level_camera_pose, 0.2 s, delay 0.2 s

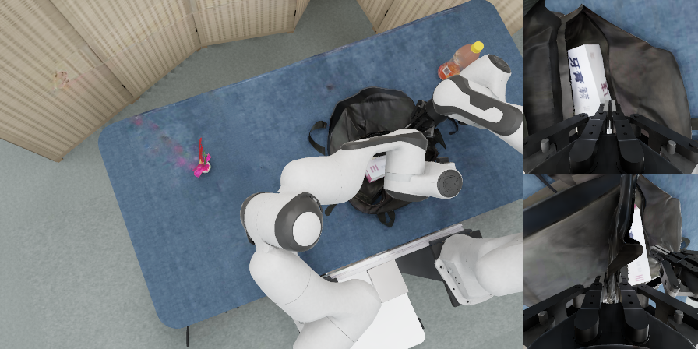R 465 1246 344, -38 88 -28, 4 -29 -96, 12. L 458 1304 224, 0 97 26, 12 25 -96, 1. Camera 1383, 0 99 16, 100 0 0
R616812336462588472504471404012 L614826306500597526512525404001

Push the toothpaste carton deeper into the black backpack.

R617812335463588472503471404000 L612825301494595532472529409000
